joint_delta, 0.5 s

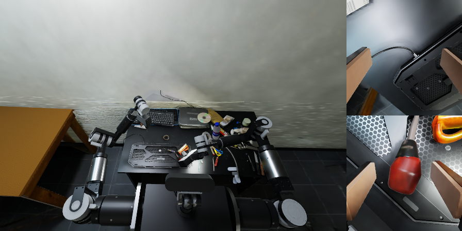R joints 2 92 -2 -103 69 72 68, 358 -12 71, 28 37 -89, 67 -74 -9, 49. L joints 0 82 135 72 108 132 -16, 570 277 161, 0 0 -100, -64 -76 0, 59. Camera -112 61 1129, 64 0 -77, 2 -100 2

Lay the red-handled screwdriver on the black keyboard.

R562480549424557544540509 L500500500500500500500501
